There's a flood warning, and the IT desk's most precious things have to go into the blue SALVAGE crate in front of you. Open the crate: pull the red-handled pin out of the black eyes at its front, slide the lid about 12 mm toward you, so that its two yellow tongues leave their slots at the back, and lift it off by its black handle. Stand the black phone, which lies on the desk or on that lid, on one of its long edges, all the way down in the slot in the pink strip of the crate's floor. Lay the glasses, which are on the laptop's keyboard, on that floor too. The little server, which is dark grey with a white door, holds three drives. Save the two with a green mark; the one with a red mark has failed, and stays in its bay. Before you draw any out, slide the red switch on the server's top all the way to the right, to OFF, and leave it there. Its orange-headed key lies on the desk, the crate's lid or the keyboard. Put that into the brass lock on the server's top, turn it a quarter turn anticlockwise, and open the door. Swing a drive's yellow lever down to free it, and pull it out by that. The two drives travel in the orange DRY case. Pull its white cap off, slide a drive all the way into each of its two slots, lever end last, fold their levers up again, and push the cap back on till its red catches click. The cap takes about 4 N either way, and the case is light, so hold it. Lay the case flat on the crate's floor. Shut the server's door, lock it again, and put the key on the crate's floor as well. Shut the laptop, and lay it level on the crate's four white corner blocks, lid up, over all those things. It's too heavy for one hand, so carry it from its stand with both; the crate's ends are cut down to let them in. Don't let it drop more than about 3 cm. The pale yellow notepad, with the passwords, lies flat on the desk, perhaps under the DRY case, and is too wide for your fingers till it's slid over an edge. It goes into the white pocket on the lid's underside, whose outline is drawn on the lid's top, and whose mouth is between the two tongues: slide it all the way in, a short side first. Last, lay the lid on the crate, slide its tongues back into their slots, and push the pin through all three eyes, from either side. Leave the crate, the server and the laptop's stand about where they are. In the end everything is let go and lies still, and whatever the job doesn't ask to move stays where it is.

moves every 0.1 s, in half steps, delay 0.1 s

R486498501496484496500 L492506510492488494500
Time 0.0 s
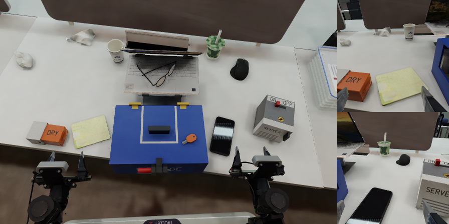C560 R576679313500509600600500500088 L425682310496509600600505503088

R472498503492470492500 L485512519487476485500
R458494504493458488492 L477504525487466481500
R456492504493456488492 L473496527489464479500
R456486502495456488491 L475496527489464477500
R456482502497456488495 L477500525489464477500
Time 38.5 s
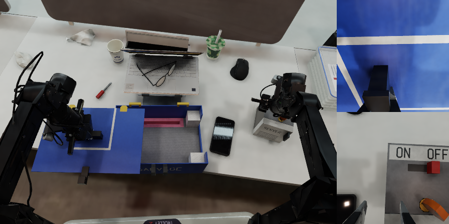C560 R600679352515587546595500469037 L445671319524597502504497600015

R443514469494500504519 L436518491498518506490
R430516465494498506510 L418522490498520508490
R449508476496498506500 L442518491498516506490
R453512474496500504518 L444520491498518506490
R445520471496500504518 L436522491498522506490
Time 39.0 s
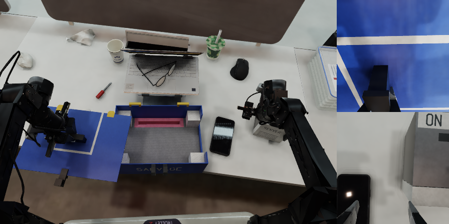C560 R588684345513590541595500470059 L432674318523597501515496599015

R434526465494498504510 L420528490496524508490
R453516478 L442524491496520508490
R455518478498500504512 L444524491496522506490
R449526474496502504512 L440526493496526504490
R435532469494500506507 L424532493494530506490
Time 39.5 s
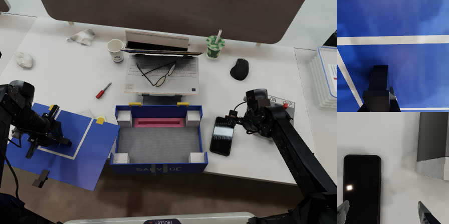C560 R577690338512593535596499471080 L419678317522598499530495595015

R455520480 L444524493496524506490
R457522482498502504505 L450520496498524506490
R451532480496502504500 L450520498496526506490
R441542475494500506500 L438526499496528506490
R459530484496502504500 L452520496496522506490
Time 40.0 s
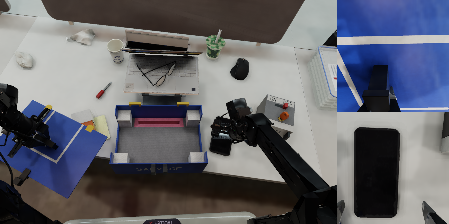C560 R566699331510595530596499472087 L406683317520598496546494589015

R478510495 L446524500496530506490
R492498502 L436528505496538508490
R496498502 L428534509494546508490
R496498502 L430532509494546510490
R494498502 L439528511494548508490
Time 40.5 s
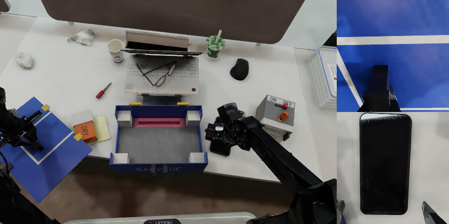C560 R562702330509595528596499472087 L393688320516598493567495574015

R494498500 L445526514494548506490
R496498500 L449524516494548506490
L455524514494548506490
L459522516494546508490
L461522518494546508490
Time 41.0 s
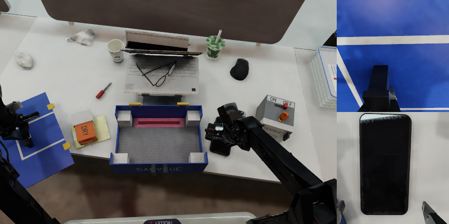C560 R562702330509595528596499471087 L383693327510599490588496547015

L467522521494546508490
L471522521494548506490
L475524525492548506490
L477526527492548506490
L481536521490534506490
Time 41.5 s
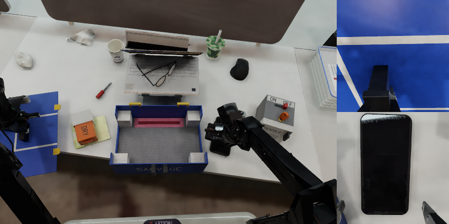C560 R562701330509595529596499471087 L377698335504599489599497514015

L485540515488520505490
L486538509488510505490
L488526501490506506490
L488520499492504506490
L488520499492502506490
